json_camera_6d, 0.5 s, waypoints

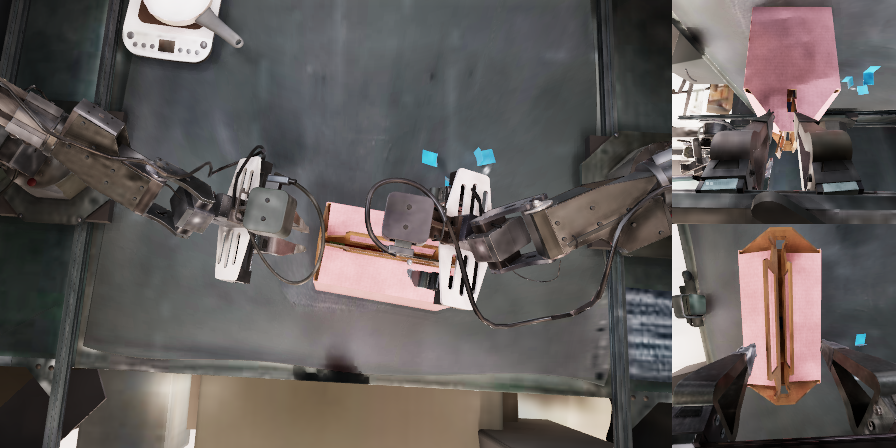R 102 25 720, -42 9 90, 18 -97 18, 60. L -47 18 758, 71 27 65, 18 -96 21, 17. Camera 928, 1 -20 -98
{"right": {"position": [0.102, 0.025, 0.720], "rotation": [-0.890, -0.241, -0.387, 0.182, -0.966, 0.182], "gripper": 0.060}, "left": {"position": [-0.047, 0.018, 0.758], "rotation": [-0.681, 0.037, 0.731, 0.176, -0.961, 0.212], "gripper": 0.017}}

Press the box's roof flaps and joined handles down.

{"right": {"position": [0.097, 0.025, 0.713], "rotation": [-0.887, -0.255, -0.385, 0.186, -0.961, 0.206], "gripper": 0.060}, "left": {"position": [-0.045, 0.015, 0.765], "rotation": [-0.688, 0.039, 0.724, 0.161, -0.965, 0.205], "gripper": 0.018}}
